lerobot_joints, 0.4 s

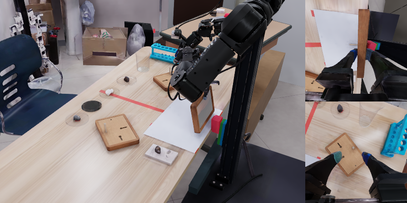R joints 24 43 -28 58 42 23 -32, 381 -267 105, 56 22 -80, 36 -93 -1, 56. L joints -33 -30 72 104 -51 -22 73, 143 1 119, -20 -31 -93, -98 -2 22, 22. Camera -191 1009 794, 40 -73 -56, -87 -48 2
{"right_j1.pos": 24.5, "right_j2.pos": 42.9, "right_j3.pos": -27.5, "right_j4.pos": 57.6, "right_j5.pos": 41.7, "right_j6.pos": 22.9, "right_j7.pos": -32.3, "right_grip.pos": 59, "left_j1.pos": -33.2, "left_j2.pos": -29.7, "left_j3.pos": 72.5, "left_j4.pos": 103.7, "left_j5.pos": -51.2, "left_j6.pos": -21.7, "left_j7.pos": 73.2, "left_grip.pos": 23}

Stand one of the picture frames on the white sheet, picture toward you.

{"right_j1.pos": 24.5, "right_j2.pos": 42.9, "right_j3.pos": -27.5, "right_j4.pos": 57.6, "right_j5.pos": 41.7, "right_j6.pos": 22.9, "right_j7.pos": -32.3, "right_grip.pos": 60, "left_j1.pos": -32.3, "left_j2.pos": -29.1, "left_j3.pos": 73.2, "left_j4.pos": 101.2, "left_j5.pos": -49.2, "left_j6.pos": -22.9, "left_j7.pos": 71.1, "left_grip.pos": 0}
